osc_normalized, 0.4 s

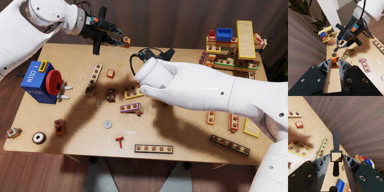R 581 -71 230, 76 -5 -64, 48 -62 62, 30. L 578 59 333, 24 -73 -64, -89 9 -44, 14. Camera 105 -46 829, 47 3 -88, 7 -100 0

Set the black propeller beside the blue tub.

[0.038, -0.109, -0.054, -0.208, -0.002, 0.412, 0.99, 0.000, 0.000, 0.000, 0.000, 0.000, 0.000, 1.00]
